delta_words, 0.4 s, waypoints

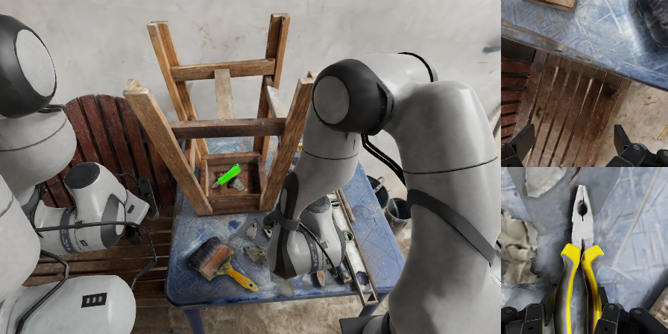R 112 908 469, -10 99 14, 78 -1 62, 50. L -351 787 500, -2 96 27, 37 25 -89, 88. Camera 922, -1 73 68, 100 1 0

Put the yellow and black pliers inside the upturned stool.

R right 2 up 28 near 1 close 40 L right 0 open 1
